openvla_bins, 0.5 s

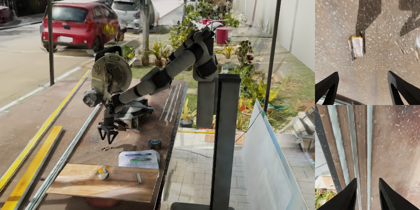R 75 -138 2490, 1 88 47, -99 -5 13, 29. L -279 193 1774, -15 96 22, 67 26 -69, 66. Camera 853, 0 -94 -34

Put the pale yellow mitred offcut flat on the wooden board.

128 128 128 128 128 128 85 127 128 135 130 128 127 193
